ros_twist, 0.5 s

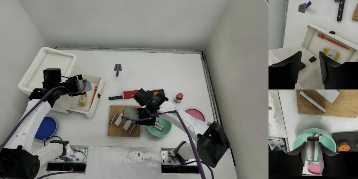R 165 -124 121, -6 22 -97, 100 7 -4, 26. L 328 231 221, 57 -55 -61, -81 -25 -53, 42. Camera -89 -42 963, 47 0 -88, 3 -100 2

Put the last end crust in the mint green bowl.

right_twist: {linear: {x: -0.004, y: -0.058, z: -0.050}, angular: {x: 0.01, y: 0.00, z: 0.06}}
right_gripper: {position: 0.024}
left_twist: {linear: {x: 0.002, y: 0.002, z: 0.002}, angular: {x: 0.00, y: -0.01, z: 0.01}}
left_gripper: {position: 0.042}
